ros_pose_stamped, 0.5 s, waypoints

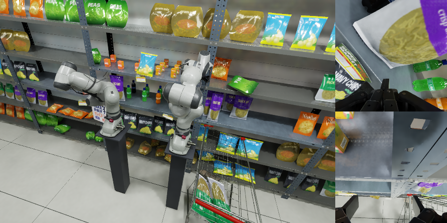R 356 -361 795, 49 -1 -87, 1 -100 2, 88. L 360 485 429, 87 -32 -37, 20 -45 87, 0. Camera -1075 -414 1415, 81 18 -56, 26 -96 6
right_pose: {position: {x: 0.3562, y: -0.3605, z: 0.7952}, orientation: {x: 0.967, y: 0.009, z: 0.255, w: 0.006}}
right_gripper: {position: 0.0882}
left_pose: {position: {x: 0.3599, y: 0.4851, z: 0.4289}, orientation: {x: 0.752, y: 0.344, z: 0.399, w: 0.396}}
left_gripper: {position: 0.0000}

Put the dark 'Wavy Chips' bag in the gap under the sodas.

left_pose: {position: {x: 0.3711, y: 0.4801, z: 0.4264}, orientation: {x: 0.751, y: 0.348, z: 0.395, w: 0.397}}
left_gripper: {position: 0.0002}
